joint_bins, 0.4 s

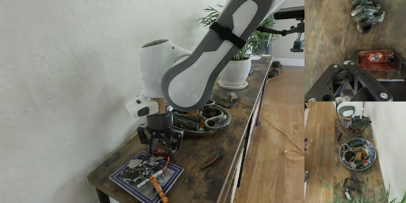R joints -13 41 19 -106 -21 145 -87, 634 51 11, 0 0 -100, -97 -26 0, 59. Camera 370 433 421, 54 -72 -43, -82 -57 -7

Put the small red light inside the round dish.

116 106 137 126 142 109 122 53
